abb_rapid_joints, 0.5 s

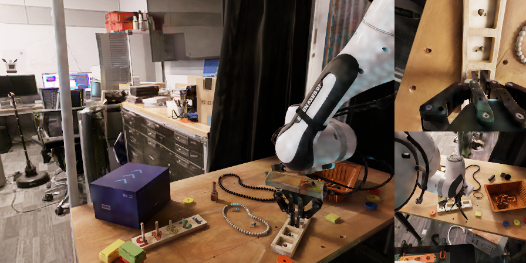R joints 0 6 -22 -147 3 153 55, 416 -173 18, -1 0 -100, 98 19 -1, 7. Camera 128 478 466, 70 -67 -25, -69 -72 -3
MoveAbsJ [0.0,5.8,-21.7,-147.2,2.6,153.3,54.6], vmax, fine, tool0;
g_MoveTo 6.6;

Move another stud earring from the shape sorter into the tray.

MoveAbsJ [-0.4,6.2,-21.4,-146.8,3.2,153.4,54.4], vmax, fine, tool0;
g_MoveTo 0.0;
